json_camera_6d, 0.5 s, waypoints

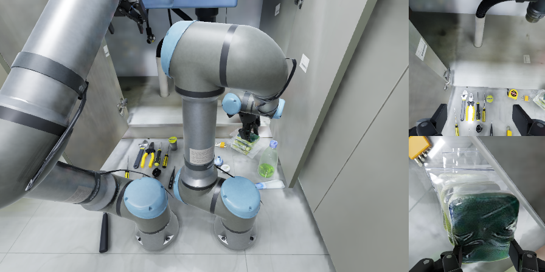R 236 11 1007, 29 78 55, 66 -58 47, 62. L -245 -332 655, 0 36 93, 100 -2 1, 88. Camera 739, -2 -76 -65
{"right": {"position": [0.236, 0.011, 1.007], "rotation": [-0.687, -0.227, 0.691, 0.665, -0.581, 0.470], "gripper": 0.062}, "left": {"position": [-0.245, -0.332, 0.655], "rotation": [-0.024, -0.933, 0.358, 1.000, -0.021, 0.012], "gripper": 0.088}}

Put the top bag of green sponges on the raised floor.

{"right": {"position": [0.232, 0.015, 0.987], "rotation": [-0.687, -0.227, 0.691, 0.665, -0.581, 0.470], "gripper": 0.021}, "left": {"position": [-0.245, -0.332, 0.655], "rotation": [-0.024, -0.933, 0.358, 1.000, -0.021, 0.012], "gripper": 0.088}}
